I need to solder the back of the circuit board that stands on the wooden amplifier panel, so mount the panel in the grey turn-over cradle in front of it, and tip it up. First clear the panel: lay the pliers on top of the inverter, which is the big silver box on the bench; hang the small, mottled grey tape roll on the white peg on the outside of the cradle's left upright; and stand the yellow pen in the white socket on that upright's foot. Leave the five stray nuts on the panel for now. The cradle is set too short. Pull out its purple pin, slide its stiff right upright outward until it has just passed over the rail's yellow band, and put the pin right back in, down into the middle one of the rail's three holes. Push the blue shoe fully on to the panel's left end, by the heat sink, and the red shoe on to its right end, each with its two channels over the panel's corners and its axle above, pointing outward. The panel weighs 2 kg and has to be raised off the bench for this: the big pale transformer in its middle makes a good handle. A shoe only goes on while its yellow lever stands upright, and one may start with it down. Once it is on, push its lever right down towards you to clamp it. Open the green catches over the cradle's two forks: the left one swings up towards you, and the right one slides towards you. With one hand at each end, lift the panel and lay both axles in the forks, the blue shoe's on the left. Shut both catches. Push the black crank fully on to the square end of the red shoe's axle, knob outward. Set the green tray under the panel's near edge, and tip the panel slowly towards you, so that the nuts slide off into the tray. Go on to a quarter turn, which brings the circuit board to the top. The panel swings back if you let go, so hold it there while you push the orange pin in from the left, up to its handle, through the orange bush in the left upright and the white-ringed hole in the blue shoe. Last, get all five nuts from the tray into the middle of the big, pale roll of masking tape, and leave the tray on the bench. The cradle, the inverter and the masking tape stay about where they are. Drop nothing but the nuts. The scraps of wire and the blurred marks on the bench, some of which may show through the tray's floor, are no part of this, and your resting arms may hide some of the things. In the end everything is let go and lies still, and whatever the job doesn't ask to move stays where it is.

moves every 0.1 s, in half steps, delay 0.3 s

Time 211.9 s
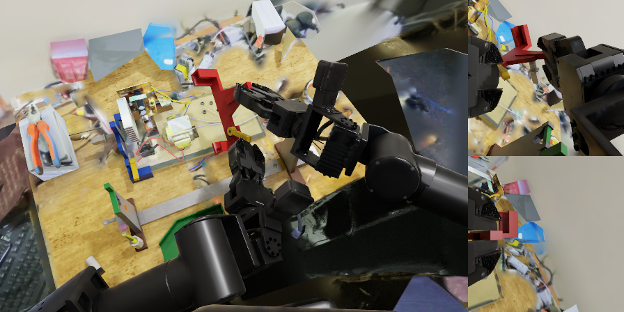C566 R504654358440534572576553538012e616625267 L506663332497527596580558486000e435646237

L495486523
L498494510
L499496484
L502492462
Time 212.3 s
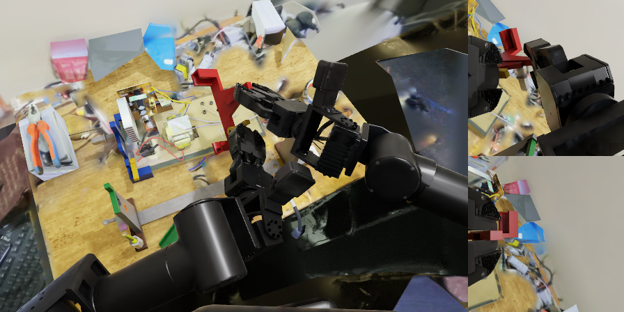C566 R504654358440534573576553538012e616625267 L506659337497527596580558486000e437644240

L508496446
L508498446e494510478
R508506512502500492490 L491512474494496490514e494510478
R518516522501502484490 L477522503489490483512
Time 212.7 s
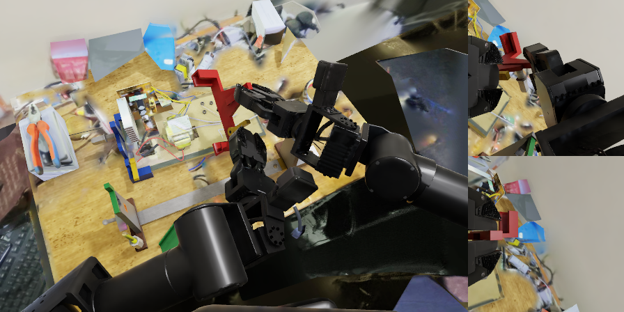C566 R504654358440534572576553538012e616625267 L506657333497526596580558487000e437645239

R532530540501506476490 L454530523486482479528
R537538549502506472490 L447538529485480474522
R528526539503504478490 L458528522489486483515
R528526539500502480490 L457530521491486486525
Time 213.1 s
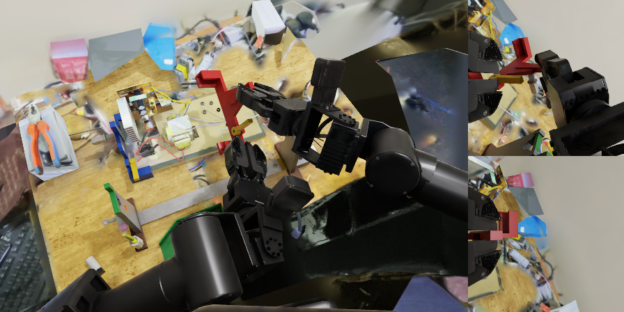C566 R506657360443539573580547537012e615624269 L504659329495531595585551488011e437647234

R535534544499502477490 L451534528490482481521
R537532547501504478490 L449536528489482483515
R537532545501504478490 L451534528491482484525
R537536547499502477490 L447536529490480481521
